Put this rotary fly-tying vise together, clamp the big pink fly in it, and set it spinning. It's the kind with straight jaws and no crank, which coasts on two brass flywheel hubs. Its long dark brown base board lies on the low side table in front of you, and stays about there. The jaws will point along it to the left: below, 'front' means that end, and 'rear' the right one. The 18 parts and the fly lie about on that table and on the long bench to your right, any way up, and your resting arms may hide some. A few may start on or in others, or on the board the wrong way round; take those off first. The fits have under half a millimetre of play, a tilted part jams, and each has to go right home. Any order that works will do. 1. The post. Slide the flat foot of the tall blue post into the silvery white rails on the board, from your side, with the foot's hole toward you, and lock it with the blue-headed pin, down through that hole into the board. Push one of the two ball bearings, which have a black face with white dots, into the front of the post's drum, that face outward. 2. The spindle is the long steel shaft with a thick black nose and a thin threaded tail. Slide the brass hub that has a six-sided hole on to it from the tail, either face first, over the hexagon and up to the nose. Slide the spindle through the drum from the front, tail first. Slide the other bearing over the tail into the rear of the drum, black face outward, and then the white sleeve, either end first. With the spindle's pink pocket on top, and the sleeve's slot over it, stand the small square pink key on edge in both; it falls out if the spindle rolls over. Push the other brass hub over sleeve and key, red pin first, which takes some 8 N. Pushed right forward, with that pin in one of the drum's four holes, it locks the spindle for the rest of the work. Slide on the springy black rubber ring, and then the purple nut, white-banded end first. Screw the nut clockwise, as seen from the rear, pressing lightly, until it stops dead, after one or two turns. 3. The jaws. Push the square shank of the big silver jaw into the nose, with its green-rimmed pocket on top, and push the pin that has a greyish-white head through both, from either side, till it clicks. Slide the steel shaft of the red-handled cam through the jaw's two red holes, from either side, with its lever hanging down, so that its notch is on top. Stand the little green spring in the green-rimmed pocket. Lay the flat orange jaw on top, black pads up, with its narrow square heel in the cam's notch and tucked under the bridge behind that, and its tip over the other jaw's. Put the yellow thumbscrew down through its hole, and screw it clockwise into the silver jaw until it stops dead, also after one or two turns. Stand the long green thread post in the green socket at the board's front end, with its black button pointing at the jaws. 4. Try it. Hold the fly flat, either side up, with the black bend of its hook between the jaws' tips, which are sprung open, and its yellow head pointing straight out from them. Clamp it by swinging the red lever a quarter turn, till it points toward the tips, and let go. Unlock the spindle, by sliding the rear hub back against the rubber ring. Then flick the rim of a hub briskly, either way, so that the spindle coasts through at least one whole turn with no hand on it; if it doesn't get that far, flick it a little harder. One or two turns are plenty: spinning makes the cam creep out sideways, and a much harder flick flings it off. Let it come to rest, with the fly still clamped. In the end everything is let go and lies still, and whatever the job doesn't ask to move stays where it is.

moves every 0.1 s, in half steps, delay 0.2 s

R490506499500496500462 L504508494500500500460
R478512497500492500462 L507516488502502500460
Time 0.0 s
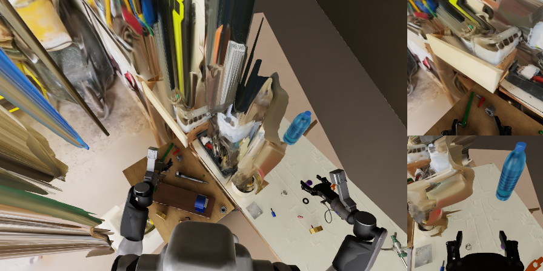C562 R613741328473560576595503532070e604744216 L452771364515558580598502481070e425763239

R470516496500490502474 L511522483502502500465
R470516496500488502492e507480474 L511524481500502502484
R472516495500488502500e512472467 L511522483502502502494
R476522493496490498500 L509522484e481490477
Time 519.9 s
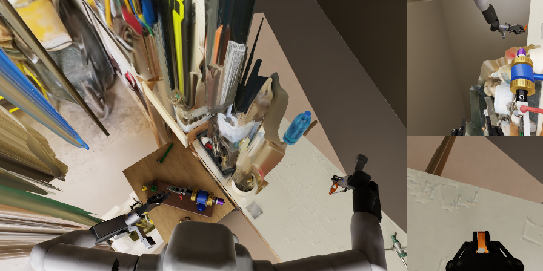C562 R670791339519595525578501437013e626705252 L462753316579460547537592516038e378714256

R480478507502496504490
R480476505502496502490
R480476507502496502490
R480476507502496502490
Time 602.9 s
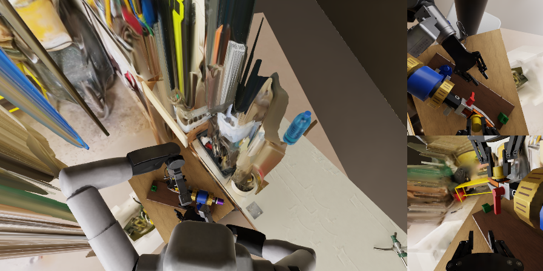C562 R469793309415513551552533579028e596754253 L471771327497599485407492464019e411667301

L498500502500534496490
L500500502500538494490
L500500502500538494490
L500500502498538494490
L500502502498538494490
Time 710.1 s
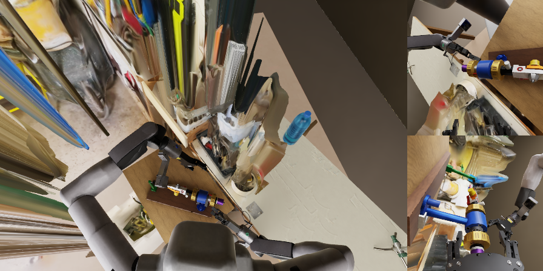C562 R511778303420482557492409460070e617731253 L497745339559579483425561526068e399695299

R504504496 L497512472500502506500
R504504496 L496512470
R506504494 L499510472500500504500
R506504494 L497512472
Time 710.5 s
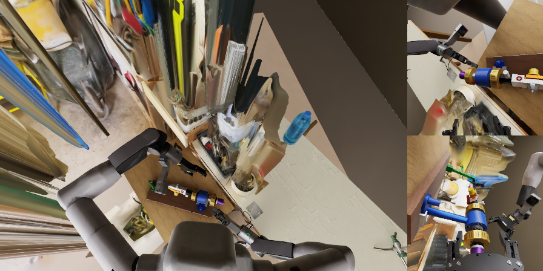C562 R512778303420482557492409460070e618731252 L496747333556581483424559527068e397695297

R506504494 L497512472500502504500
R506504496 L495512472500502504500
R508504496 L497514472502502504500
R508504494 L495514472502502506500
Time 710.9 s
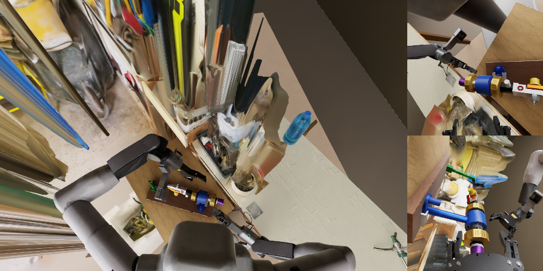C562 R513778302420482557492409460070e618730252 L496749328555582483423557527068e395695295

R506504494 L496514470
R506504494 L496512470500502504500
R508504494 L497512472
R506504496 L497514472500502504500
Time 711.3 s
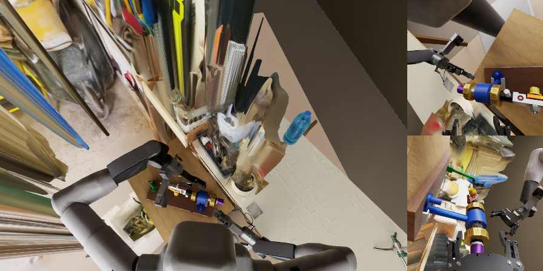C562 R514778301420482557492409460070e618730251 L495751322552584483421555529068e393695293

R506504496 L497518474
R506504496 L497518472500502504500
R506504496 L497516472500502504500
R504504496 L495516472500502506500
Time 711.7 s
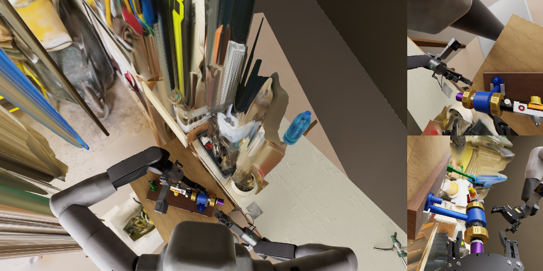C562 R515778301420481557492409460070e619729251 L495754317550585483421553530068e392696292

R506504494 L495518474
R506504494 L497518474500500504500
R506504496 L497518472500500504500
R504504498 L497518472500502504500
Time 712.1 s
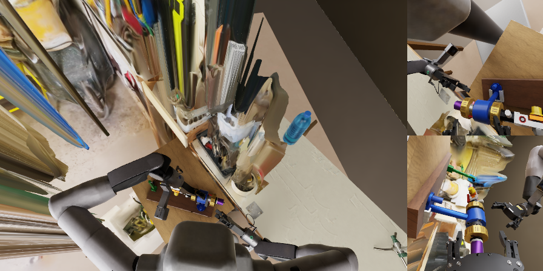C562 R516778300420481557492409460070e619729251 L494757312548586483419551530068e391696290

R502504498 L495520474500502504500
L495522476500502504500
L495522476500502504500
L497520476
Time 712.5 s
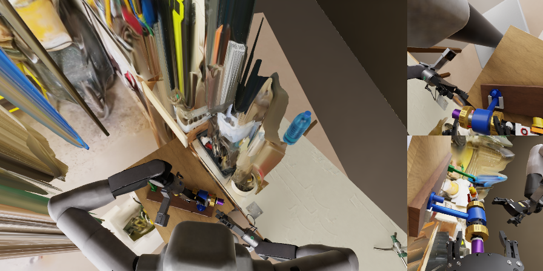C562 R516779300420482557492409460070e619729251 L494760307545587483418549531068e390697289

L497520474500502504500
L497520474
L497520476500502504500
L497522476500500504500
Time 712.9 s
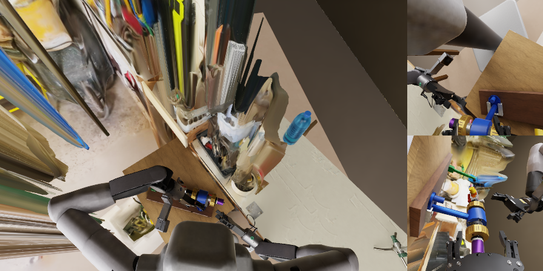C562 R516779300420482557492409460070e619729250 L493764302543588483417547532068e389698288

L497524478500502504500
L497524478500502504500
L497524478500502504500
L499524476500502504500
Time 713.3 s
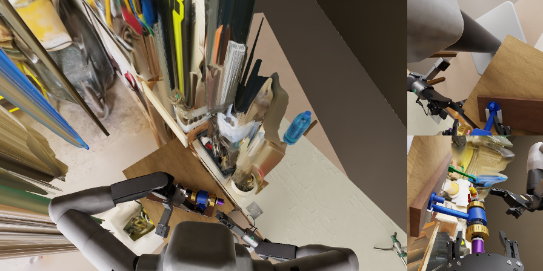C562 R516779300420482557492409460070e619729250 L493768298541590483416544532068e389700288

L499524478
L499522478500502504500
L499518482
L499516486500502504500
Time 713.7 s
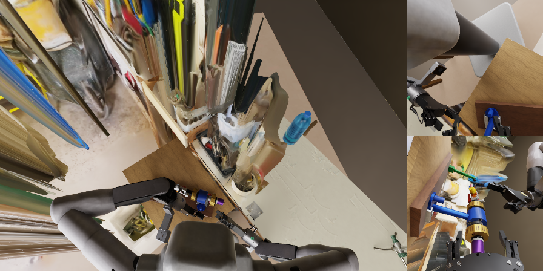C562 R516779300420482557492409460070e619729250 L492773295539591484416542533068e389701288

L499518488
L501518488
L501516488498502502500
L501512488
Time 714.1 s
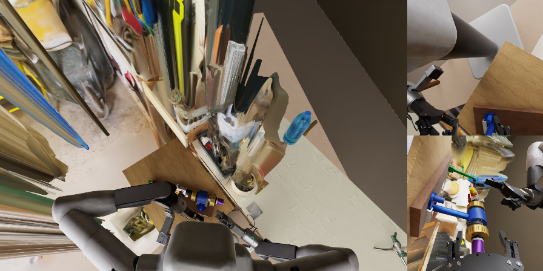C562 R516779300420482557492409460070e619729250 L492776293537592484415540533068e390703288

L500512492
L500512494
L500510492500502502500
L500510492
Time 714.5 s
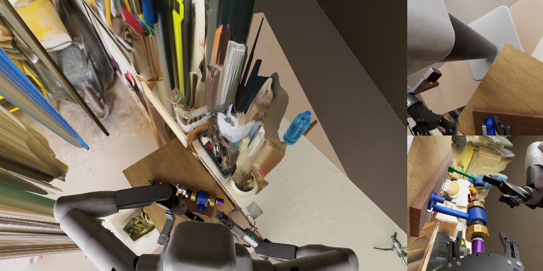C562 R516779300420482557492409460070e619729250 L492778291536592483415540534068e390704289

L502510494
L502510494
L502508494
L500508494
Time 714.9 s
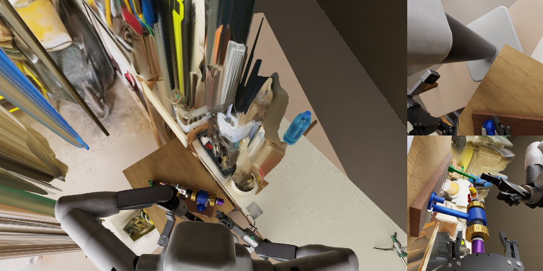C562 R516779300420482557492409460070e619729250 L492780290535592483414539534068e391705289

L502508494500502502500
L502510492
L502510492
L500510494
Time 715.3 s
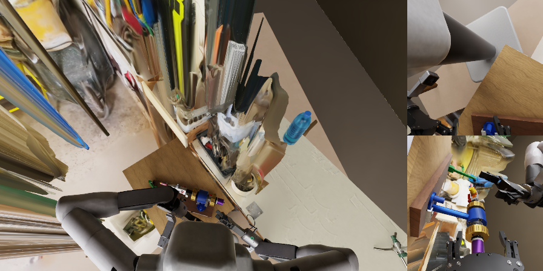C562 R516779300420482557492409460070e619729250 L492782289534592483414538534068e391705289

L500508494
L500504496
hold
hold
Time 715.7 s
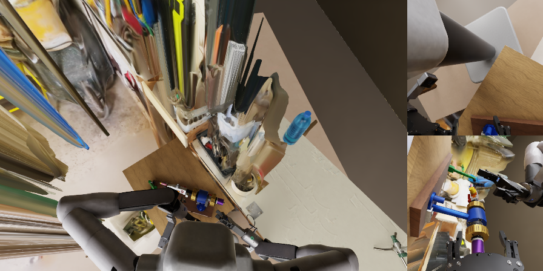C562 R516779300420482557492409460070e619729250 L492783288534592483414538535068e392706290

hold
L512474537512512505500
L524448579525522511500
L534430608533528510500
L534428610532528508500
L532426611532526508500
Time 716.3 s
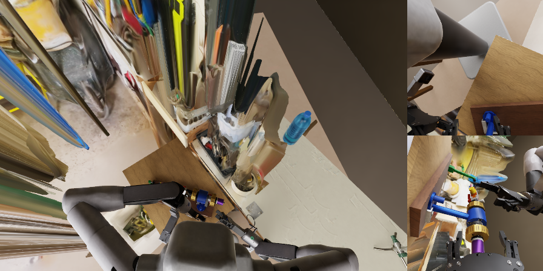C562 R516779300420482557492409460070e619729250 L494777297528595488417530547068e397702296

L532426609532526508500e556420541
L532426619536524508500e558412533
L528428613535526512500
L517456565518514507500
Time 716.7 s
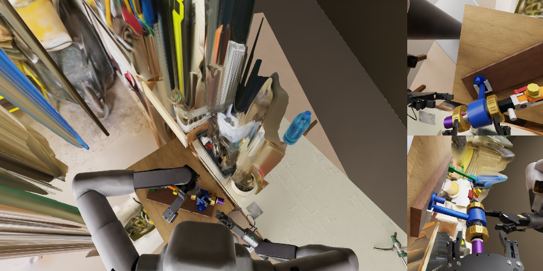C562 R516779300420482557492409460070e619729250 L500763318521598504427513567068e407691305

L509482524506502502500
L500498504
hold
hold
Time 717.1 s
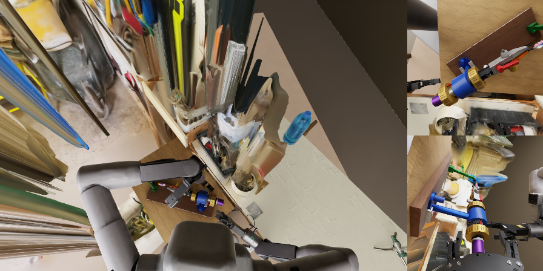C562 R516779300420482557492409460070e619729250 L503756328518597514433502574068e413684308

hold
hold
hold
hold
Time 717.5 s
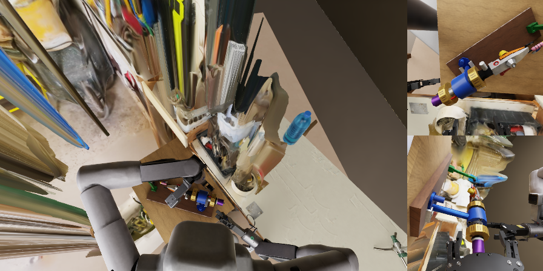C562 R516779300420482557492409460070e619729250 L503756329518597514433502574068e413683308

hold
hold
hold
hold
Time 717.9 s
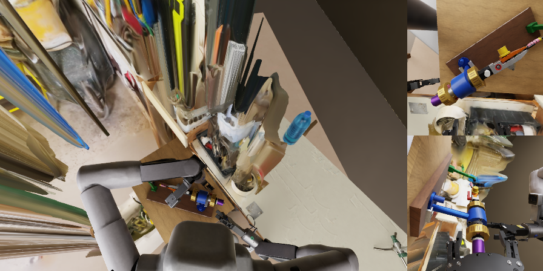C562 R516779300420482557492409460070e619729250 L503756329518597514433502574068e413683308

hold
hold
hold
hold
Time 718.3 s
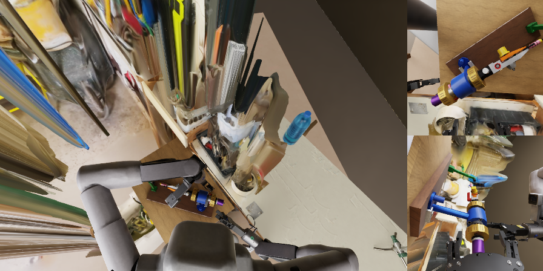C562 R516779300420482557492409460070e619729250 L503756329518597514433502574068e413683308

hold
hold
hold
hold
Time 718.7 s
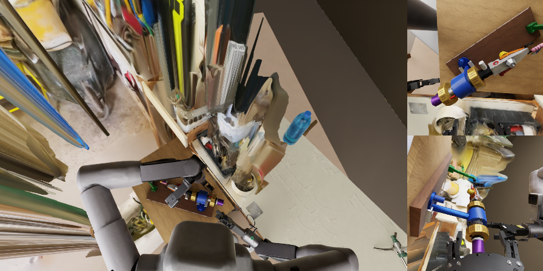C562 R516779300420482557492409460070e619729250 L503756329518597514433502574068e413683308

hold
hold
hold
hold
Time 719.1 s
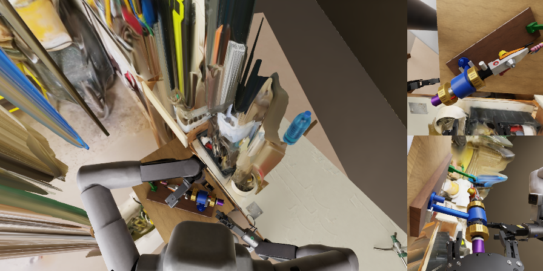C562 R516779300420482557492409460070e619729250 L503756329518597514433502574068e413683308

hold
hold
hold
hold
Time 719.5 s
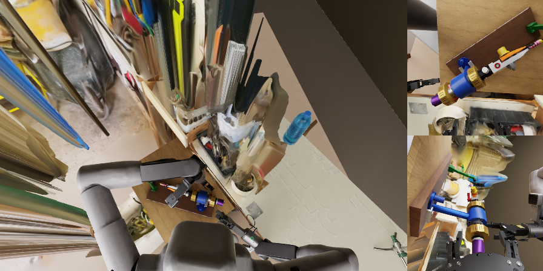C562 R516779300420482557492409460070e619729250 L503756329518597514433502574068e413683308

hold
hold
hold
hold
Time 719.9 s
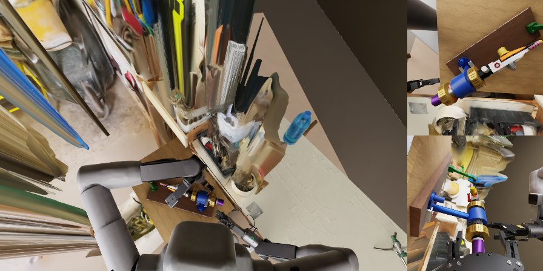C562 R516779300420482557492409460070e619729250 L503756329518597514433502574068e413683308

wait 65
L492506470494494496500
L485514443486488495500
L479520433484486495500
L479524435484486495500e469488478
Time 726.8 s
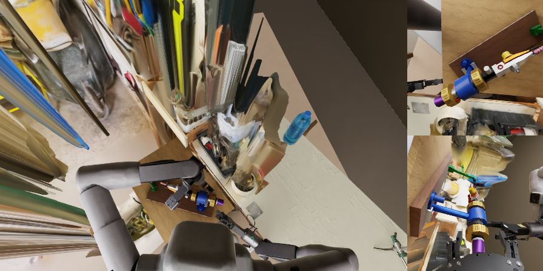C562 R516779300420482557492409460070e619729250 L502757325519598511431505572068e412683307

L478526431484486495500e469486476
L477522435484486495500
L479530435482484495500
L481540437482484495500
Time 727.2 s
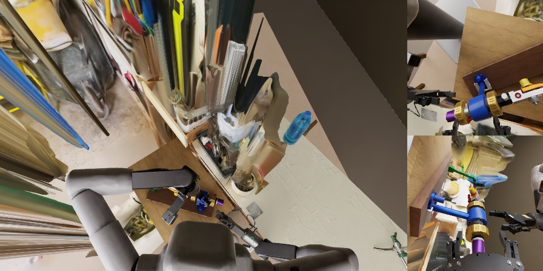C562 R516779300420482557492409460070e619729250 L499761312522598502424516563068e406683303

L483542437482486495500
L485544447484486495500
L488546457486486495500
L488542465486488495500
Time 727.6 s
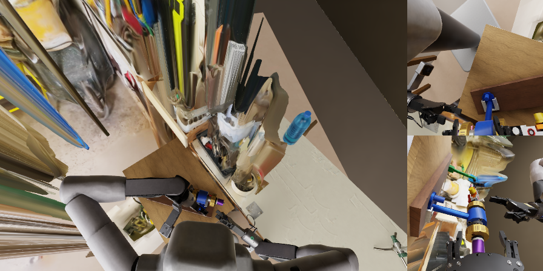C562 R516779300420482557492409460070e619729250 L495768300526596494419525552068e400688299

L490534470488492497500
L495520482494496498500
L497516486496496498500
L497518488496496498500
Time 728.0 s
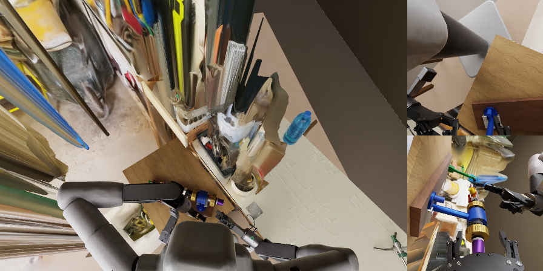C562 R516779300420482557492409460070e619729250 L493776294529595488416532544068e396693296

L497520488494496498500
L497516490496496498500
L496516494496496498500
L498516492
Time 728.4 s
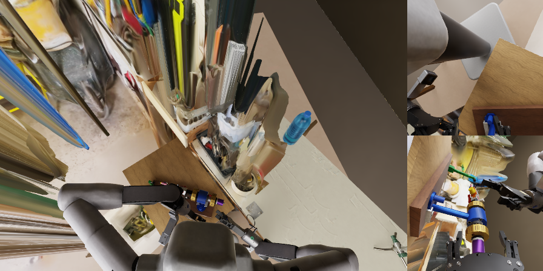C562 R516779300420482557492409460070e619729250 L493779292531594486416534542068e396695296

L498516494496496500500
L498512494
L498506498
hold
